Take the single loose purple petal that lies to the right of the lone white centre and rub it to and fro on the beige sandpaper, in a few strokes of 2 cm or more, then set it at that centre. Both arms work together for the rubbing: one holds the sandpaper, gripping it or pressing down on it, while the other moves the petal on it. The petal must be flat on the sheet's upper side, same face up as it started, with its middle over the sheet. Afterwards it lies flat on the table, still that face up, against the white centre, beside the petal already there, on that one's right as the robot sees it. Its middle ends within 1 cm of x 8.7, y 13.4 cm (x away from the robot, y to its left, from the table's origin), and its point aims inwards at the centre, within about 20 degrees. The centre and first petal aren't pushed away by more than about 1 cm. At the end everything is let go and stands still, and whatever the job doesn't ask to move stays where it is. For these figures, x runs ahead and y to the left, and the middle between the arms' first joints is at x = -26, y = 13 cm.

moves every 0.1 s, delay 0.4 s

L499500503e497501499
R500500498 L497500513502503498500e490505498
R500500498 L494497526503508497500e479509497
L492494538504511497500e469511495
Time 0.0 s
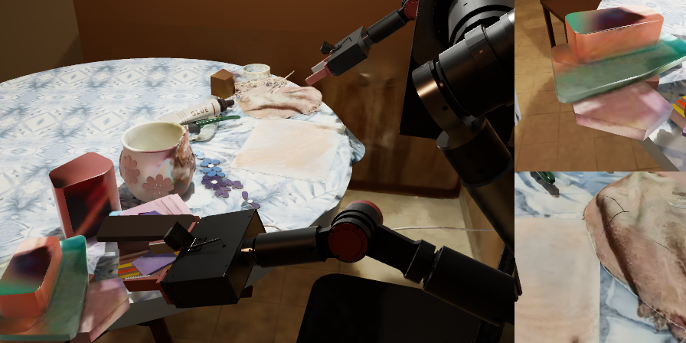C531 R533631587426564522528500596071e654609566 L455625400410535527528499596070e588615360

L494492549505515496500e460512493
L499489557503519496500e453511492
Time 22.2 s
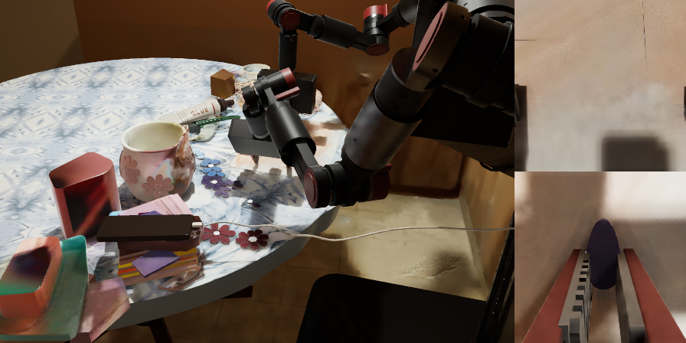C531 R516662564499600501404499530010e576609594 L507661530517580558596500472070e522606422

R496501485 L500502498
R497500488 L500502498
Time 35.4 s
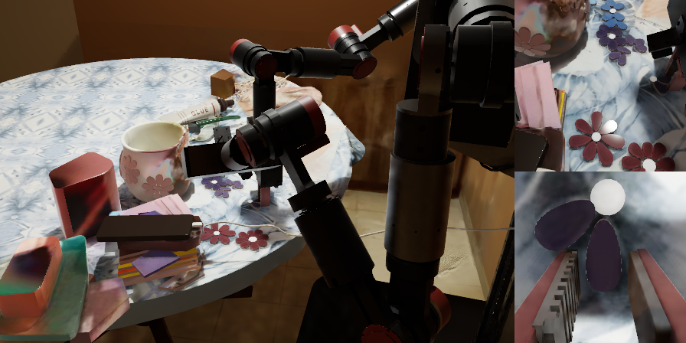C531 R501663492500600499480501598020e553601537 L481618456482557580597500522070e536622364

R500487500500500500504
R500486500
R500486500
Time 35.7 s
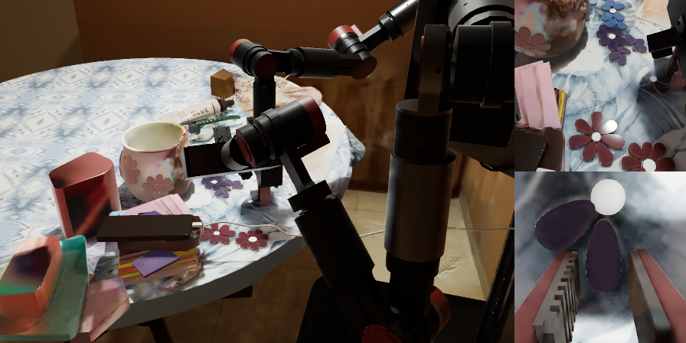C531 R501663492500600499480501598020e553601537 L481618456482557580597500522070e536622364

R500487500
R500487500500500500507
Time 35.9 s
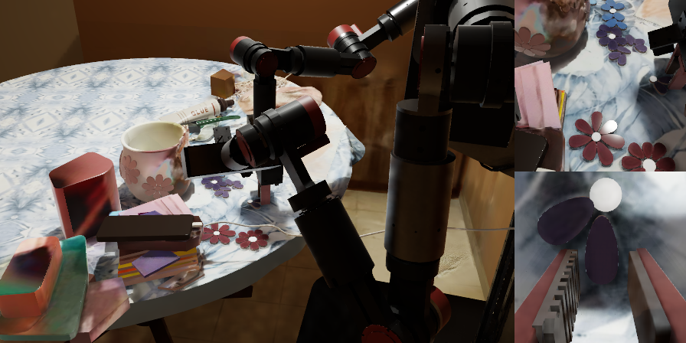C531 R501661493500600500480500598021e553601538 L481618456482557580597500522070e536622364

R500486500500500500507
R500486500
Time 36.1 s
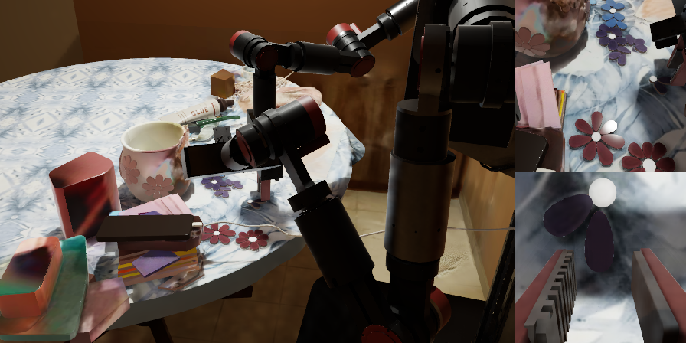C531 R501658493500600500480500598023e552600538 L481618456482557580597500522070e536622364

R500487500
R500493499
